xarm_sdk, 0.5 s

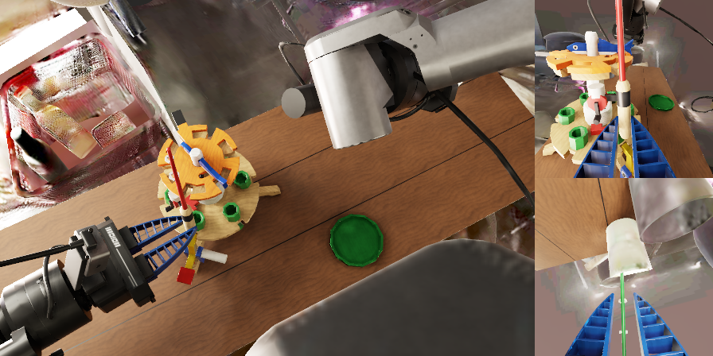R 378 -412 297, 16 -80 -58, 97 2 24, 24. L 325 46 274, 11 -99 -11, -99 -12 9, 15. Camera 131 19 878, 32 -16 -93, -45 -89 0
right.set_servo_cartesian([377.8, -411.8, 296.5, 157.4, 50.9, 73.2])
right.set_gripper_position(196)
left.set_servo_cartesian([325.2, 45.9, 273.7, 142.0, -81.6, -45.5])
left.set_gripper_position(121)

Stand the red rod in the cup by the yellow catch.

right.set_servo_cartesian([378.0, -412.0, 296.5, 157.4, 50.9, 73.2])
right.set_gripper_position(200)
left.set_servo_cartesian([331.0, 41.2, 274.3, 143.2, -81.6, -46.7])
left.set_gripper_position(0)
